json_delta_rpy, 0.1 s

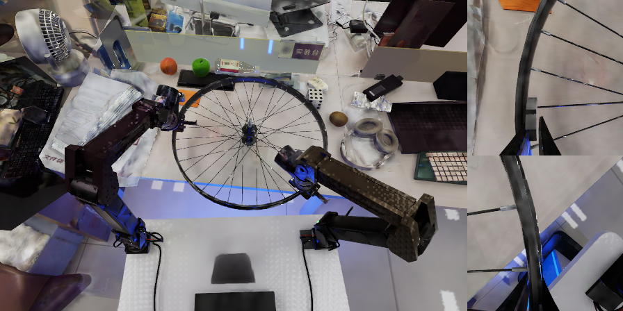R 144 -237 85, 13 -20 -97, -76 -64 3, 10. L 388 187 119, 45 -5 -89, -14 -99 -1, 8. Camera -162 -8 896, 47 0 -88, -3 -100 -1

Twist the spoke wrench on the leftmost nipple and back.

{"right": {"grip": 0.00}, "left": {"position": {"x": 2.4, "y": -0.6, "z": 0.3}, "rotation": {"roll": 0.6, "pitch": 3.9, "yaw": 0.0}, "grip": 0.00}}
